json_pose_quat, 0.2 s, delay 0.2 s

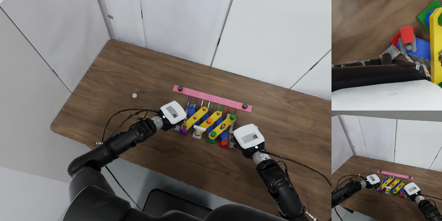R 365 -115 30, 0 0 -100, 71 70 0, 20, tips -45 139 166, -42 173 165, -39 122 101, -55 121 97, -76 122 92. L 365 159 31, 1 -2 -100, 71 -71 2, 19, tips 28 137 174, 26 173 173, 27 120 107, 46 120 106, 67 124 106. Camera 56 99 807, 42 13 -90, 31 -95 0
{"right": {"position": [0.365, -0.115, 0.030], "rotation": [0.001, -0.385, -0.923, 0.000], "gripper": 0.020, "thumb": [-0.045, 0.139, 0.166], "index": [-0.042, 0.173, 0.165], "middle": [-0.039, 0.122, 0.101], "ring": [-0.055, 0.121, 0.097], "little": [-0.076, 0.122, 0.092]}, "left": {"position": [0.365, 0.159, 0.031], "rotation": [0.010, 0.924, 0.382, 0.000], "gripper": 0.019, "thumb": [0.028, 0.137, 0.174], "index": [0.026, 0.173, 0.173], "middle": [0.027, 0.120, 0.107], "ring": [0.046, 0.120, 0.106], "little": [0.067, 0.124, 0.106]}}

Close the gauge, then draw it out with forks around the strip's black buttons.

{"right": {"position": [0.367, -0.139, 0.029], "rotation": [-0.003, -0.386, -0.922, 0.002], "gripper": 0.000, "thumb": [-0.045, 0.139, 0.167]}, "left": {"position": [0.366, 0.190, 0.029], "rotation": [0.001, 0.923, 0.385, -0.002], "gripper": 0.000}}
